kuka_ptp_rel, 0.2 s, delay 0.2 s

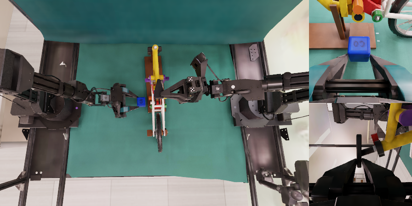R joints -5 -13 45 -19 -36 106, -14 -14 313, -12 99 3, 0 3 -100, 8. L joints 4 7 65 2 -42 -1, 21 97 58, 4 -87 -49, -100 -5 0, 40. Camera -150 25 793, 22 -2 -97, 0 -100 2

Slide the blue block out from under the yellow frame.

R: GRIP(0.0)
L: PTP_REL {A1 -0.02, A2 1.65, A3 0.19, A4 -0.06, A5 -1.85, A6 0.06}
L: GRIP(0.0)
